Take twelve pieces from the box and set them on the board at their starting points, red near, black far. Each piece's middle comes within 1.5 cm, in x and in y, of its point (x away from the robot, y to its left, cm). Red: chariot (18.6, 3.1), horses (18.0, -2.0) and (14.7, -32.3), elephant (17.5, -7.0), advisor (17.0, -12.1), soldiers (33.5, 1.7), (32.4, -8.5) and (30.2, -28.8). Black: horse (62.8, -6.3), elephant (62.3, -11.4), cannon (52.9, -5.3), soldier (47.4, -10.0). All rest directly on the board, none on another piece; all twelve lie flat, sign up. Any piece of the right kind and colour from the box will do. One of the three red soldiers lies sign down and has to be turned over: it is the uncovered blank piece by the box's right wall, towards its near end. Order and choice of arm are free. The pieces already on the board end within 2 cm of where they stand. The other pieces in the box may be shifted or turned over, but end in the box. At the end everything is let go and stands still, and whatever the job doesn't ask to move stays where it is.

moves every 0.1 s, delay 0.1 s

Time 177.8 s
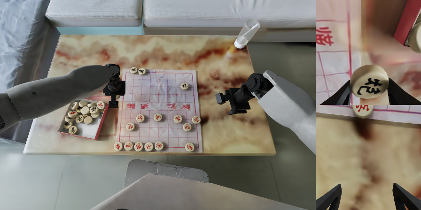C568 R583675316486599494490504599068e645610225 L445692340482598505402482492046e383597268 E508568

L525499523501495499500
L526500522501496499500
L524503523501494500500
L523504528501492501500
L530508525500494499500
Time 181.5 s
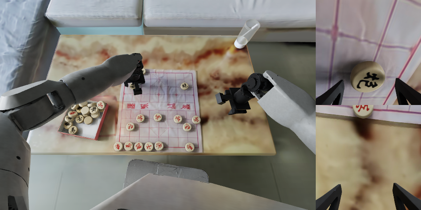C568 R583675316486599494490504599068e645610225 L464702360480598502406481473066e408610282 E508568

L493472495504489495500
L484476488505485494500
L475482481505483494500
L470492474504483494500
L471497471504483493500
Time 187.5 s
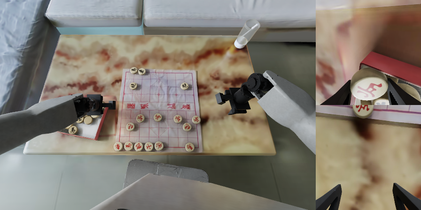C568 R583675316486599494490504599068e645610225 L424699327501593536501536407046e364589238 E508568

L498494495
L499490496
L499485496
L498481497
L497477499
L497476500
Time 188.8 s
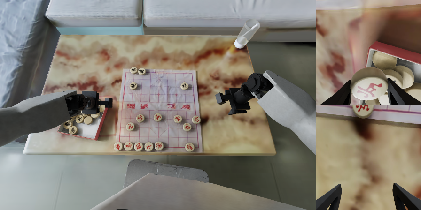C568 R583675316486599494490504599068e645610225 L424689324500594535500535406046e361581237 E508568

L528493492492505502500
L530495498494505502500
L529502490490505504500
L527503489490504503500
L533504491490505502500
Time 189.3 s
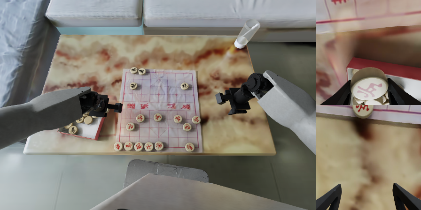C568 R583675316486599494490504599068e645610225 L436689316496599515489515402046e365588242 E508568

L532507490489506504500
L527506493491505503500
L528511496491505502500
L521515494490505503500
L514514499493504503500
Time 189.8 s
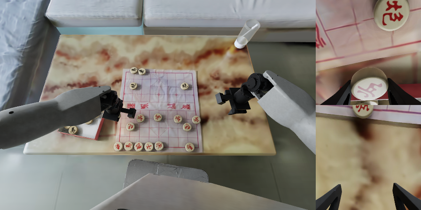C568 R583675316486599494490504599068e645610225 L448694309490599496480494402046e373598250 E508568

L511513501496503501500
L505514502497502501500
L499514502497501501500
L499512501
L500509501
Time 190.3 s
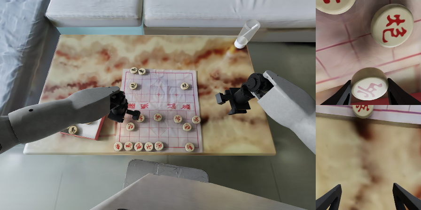C568 R583675316486599494490504599068e645610225 L451701309487599489477486404046e379603254 E508568

L501508500e504509495
L500508500e504509495
L501510498
L500509495
L500506497
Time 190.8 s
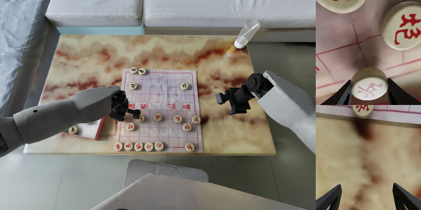C568 R583675316486599494490504599068e645610225 L451703310487599490477487404046e381606254 E508568

L500504500
L500504500
L500503500
L500502500500501500522
L500501500500501500522
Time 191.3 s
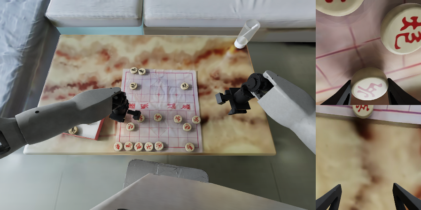C568 R583675316486599494490504599068e645610225 L451705310487599489477487404049e381607254 E508568

L500501499500500500516
hold
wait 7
L500495504
L500491508
L500488507
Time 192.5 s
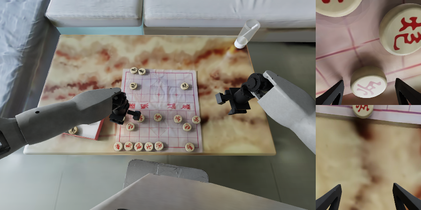C568 R583675316486599494490504599068e645610225 L451705310487599489477486404067e381606254 E508568

L501488505
L501480504501501500500
L500474503501502500500
L484469508501506498500
L469468512502509496500
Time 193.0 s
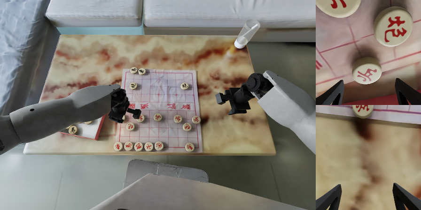C568 R583675316486599494490504599068e645610225 L452697310488599489473486405067e379603254 E508568

L457476512502510497495
L454485510502508499495
L461490507501508498490
L464491507501508497490
L461492508502508497493
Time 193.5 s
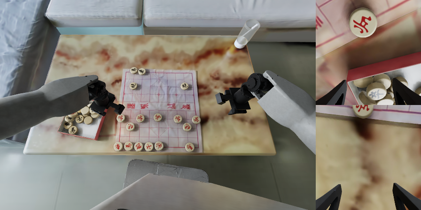C568 R583675316486599494490504599068e645610225 L436687316493600494457492410057e368589250 E508568

L463494506501506499500
L465496505500505499500
L472497505501505498500
L477498505501505499500
L484499502
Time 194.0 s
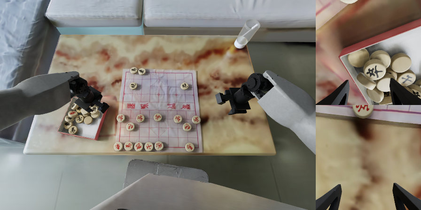C568 R583675316486599494490504599068e645610225 L421685319497600497447496415053e363580246 E508568

L489503502500502500500
L492507502500503498500
L492508501501503499500
L493505500
L497505498
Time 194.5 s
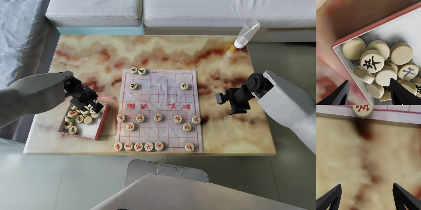C568 R583675316486599494490504599068e645610225 L416687321498600498444497417053e362579245 E508568

L499507499
L499508500
L499507499
L501506498
L500506499
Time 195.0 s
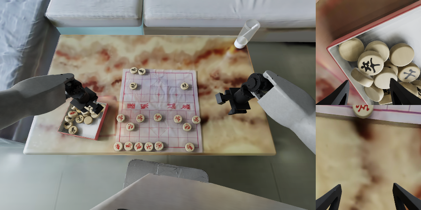C568 R583675316486599494490504599068e645610225 L416689320498600498444497417053e363580245 E508568

L500504500
L500502499
hold
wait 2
L499507498
L499514497
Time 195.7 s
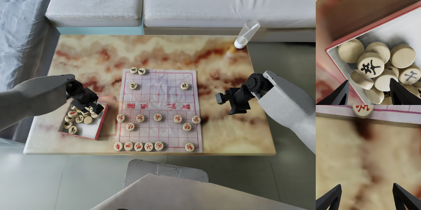C568 R583675316486599494490504599068e645610225 L416690320498600498444497417053e363581245 E508568

L499518496499501499500
L501518496
L500515498
L500513500
L500511499
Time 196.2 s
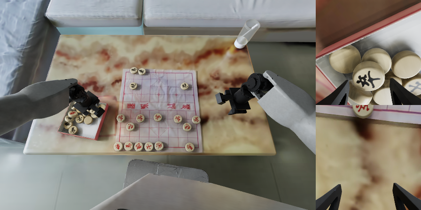C568 R583675316486599494490504599068e645610225 L415698319499600498443497418053e364584245 E508568

L500510499
L500508500
L500506501
L501504501
L501503501
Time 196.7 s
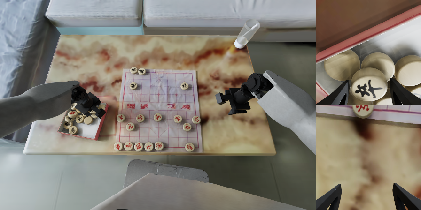C568 R583675316486599494490504599068e645610225 L415701320499600498443497418053e366586246 E508568

hold
hold
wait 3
L500500500500500500495
L500500500500500500495
L500500500500500500490
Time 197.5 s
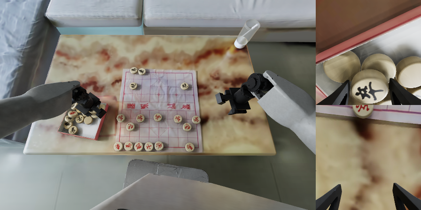C568 R583675316486599494490504599068e645610225 L415702320499600498443497418050e366587246 E508568

L500500500500500500490
L500500500500500500490
L500500500500500500495
L500500500500500500495
L500497499500500500495
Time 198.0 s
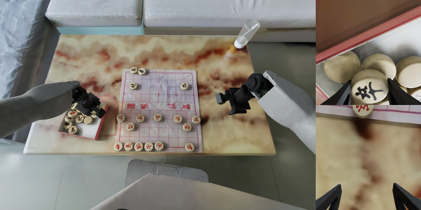C568 R583675316486599494490504599068e645610225 L415702320499600498443497418046e366587246 E508568

L500495499500500500505
L500492498
L501490497
L502486495
L502481495
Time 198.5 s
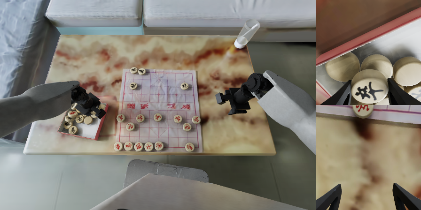C568 R583675316486599494490504599068e645610225 L416700318499600497442497419046e365585245 E508568

L501477498
L499476501
L498485501
L499493501
L499498501
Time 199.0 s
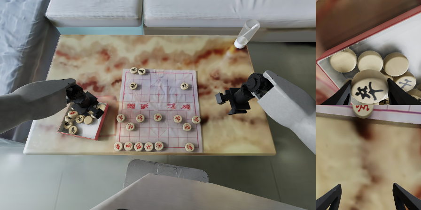C568 R583675316486599494490504599068e645610225 L416692316499600497442497419046e362580244 E508568

L500498501
L501498501
L501498501
L501499501
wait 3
L513497507
L526495514
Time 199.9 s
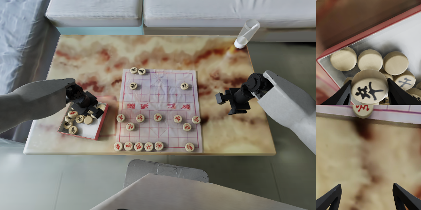C568 R583675316486599494490504599068e645610225 L416692316498600496443496418046e363580244 E508568

L527496514
L530498515
L529500513501500501500
L534500517
L540501518
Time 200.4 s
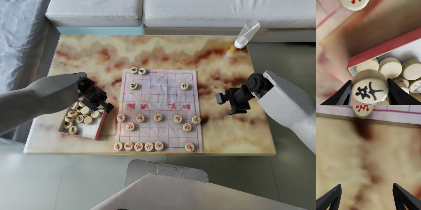C568 R583675316486599494490504599068e645610225 L429690323497600497443496418046e368587250 E508568

L538501518
L535502519
L536503518
L537504517
L537504517501500500500
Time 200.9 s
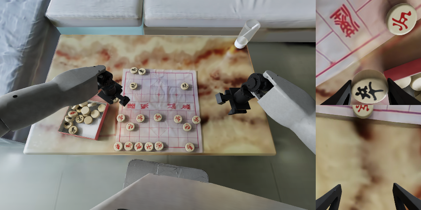C568 R583675316486599494490504599068e645610225 L446690331498600498443497418046e378598258 E508568

L536505517
L537505517
L537505517
L537506517
L536507517501501500500
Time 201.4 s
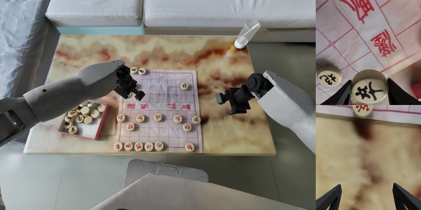C568 R583675316486599494490504599068e645610225 L463692340497600499443497418046e390607267 E508568

L530507514
L527511512
L523515510
L515513508
L508514502e509503505
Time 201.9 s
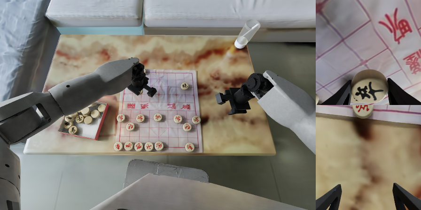C568 R583675316486599494490504599068e645610225 L476696346497600499443498418046e401613274 E508568

L502515501e504502502
L497513501
L498511501
L500511499
L501511499
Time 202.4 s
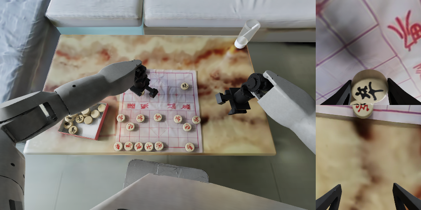C568 R583675316486599494490504599068e645610225 L477701347497600500444498417046e404614275 E508568

L501510499
L500510498
L500509497
L500508497
L500507498
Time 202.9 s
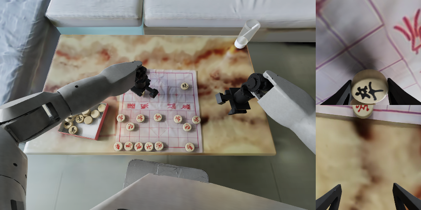C568 R583675316486599494490504599068e645610225 L477704348497600500444499417046e406615275 E508568

L500506499
L500505498
L500505498501500500522
L500504498501500500522
L499503497500501500516
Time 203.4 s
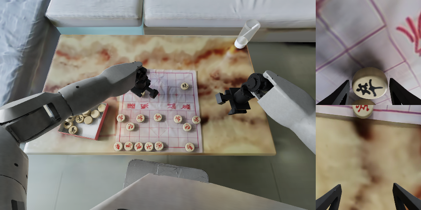C568 R583675316486599494490504599068e645610225 L477705348498600501444499417058e406615275 E508568

L499503498
L499502499
L500502499
L500502499
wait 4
L499494503
L499489507
L500487506
L500487503
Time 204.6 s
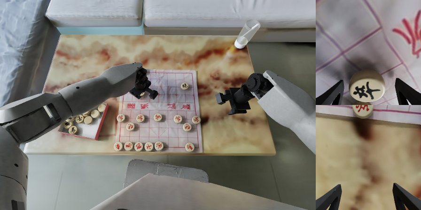C568 R583675316486599494490504599068e645610225 L477705347497600500443498418067e406615275 E508568

L501477502
L500471499
L483465499
L467463500
L454472501
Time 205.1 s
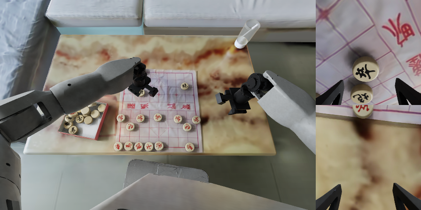C568 R584675316486599494490504599068e645610225 L476693346498600500442499419067e400611274 E508568

L454482502
L459488500
L476491500
L476492500
L471493499
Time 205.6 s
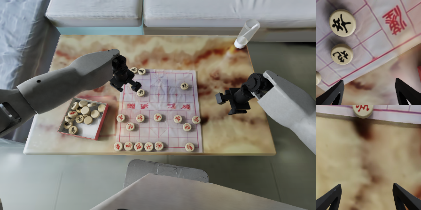C568 R583675316486599494490504599068e645610225 L457685348497600501443499418067e387602270 E508568

L463492498
L469494501
L470494501
L473494500
L470493499
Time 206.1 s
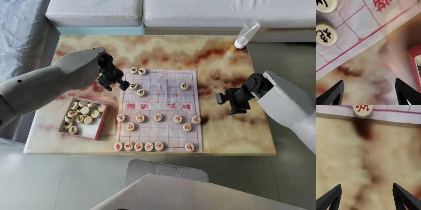C568 R583675316486599494490504599068e645610225 L444682347497600501443499418067e380596265 E508568

L471494500
L478494501
L483496501
L487497500
L489497500
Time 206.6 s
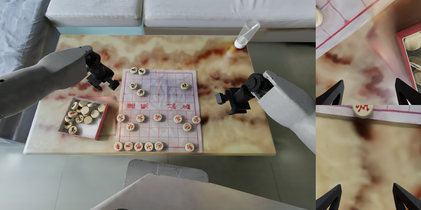C568 R583675316486599494490504599068e645610225 L433680347497600501443499418067e375591262 E508568

L490497500
L491497501
L492497501
L492497501
L492498501
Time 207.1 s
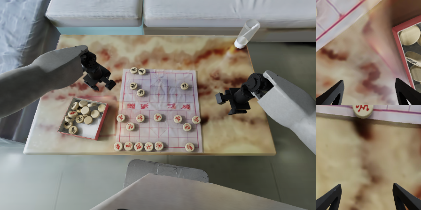C568 R583675316486599494490504599068e645610225 L429679347497600501442499418067e374590261 E508568

L494498501
L497499501
hold
hold
hold
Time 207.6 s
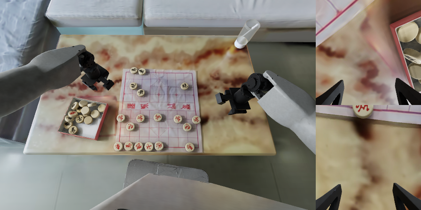C568 R583675316486599494490504599068e645610225 L427679347497600501443499418067e373589260 E508568

hold
hold
hold
hold
hold
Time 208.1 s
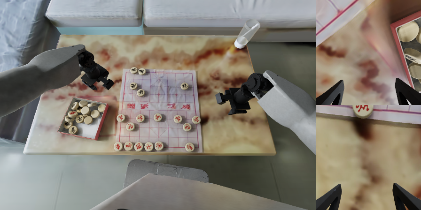C568 R583675316486599494490504599068e645610225 L427679347497600501443499418067e373589260 E508568

hold
hold
hold
hold
hold
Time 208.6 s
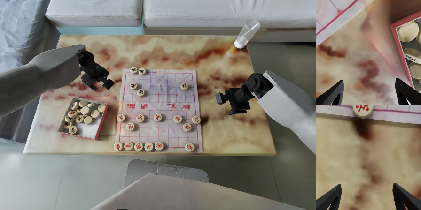C568 R583675316486599494490504599068e645610225 L427678347497600501443499418067e373589260 E508568

done
